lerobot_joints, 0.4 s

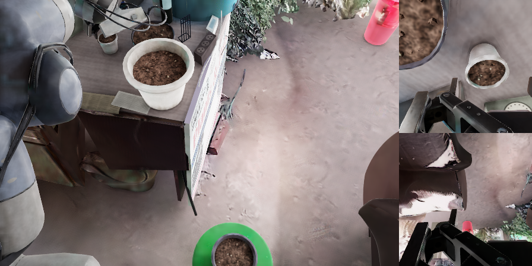R joints -3 -64 -8 -160 -3 126 -7, 348 -389 578, 49 0 -87, 1 100 1, 88. L joints 28 38 -9 -80 27 132 -54, 728 651 379, 18 32 -93, -86 51 1, 87. Camera 48 36 1111, 49 21 -84, 39 -92 0
{"right_j1.pos": -3.1, "right_j2.pos": -63.9, "right_j3.pos": -8.0, "right_j4.pos": -159.7, "right_j5.pos": -3.4, "right_j6.pos": 126.1, "right_j7.pos": -6.5, "right_grip.pos": 100, "left_j1.pos": 27.7, "left_j2.pos": 37.9, "left_j3.pos": -9.0, "left_j4.pos": -79.8, "left_j5.pos": 26.6, "left_j6.pos": 132.1, "left_j7.pos": -53.8, "left_grip.pos": 99}

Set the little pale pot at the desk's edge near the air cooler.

{"right_j1.pos": -3.1, "right_j2.pos": -63.9, "right_j3.pos": -8.0, "right_j4.pos": -159.7, "right_j5.pos": -3.4, "right_j6.pos": 126.1, "right_j7.pos": -6.5, "right_grip.pos": 100, "left_j1.pos": 27.6, "left_j2.pos": 44.7, "left_j3.pos": -7.7, "left_j4.pos": -75.3, "left_j5.pos": 27.1, "left_j6.pos": 134.8, "left_j7.pos": -53.6, "left_grip.pos": 99}
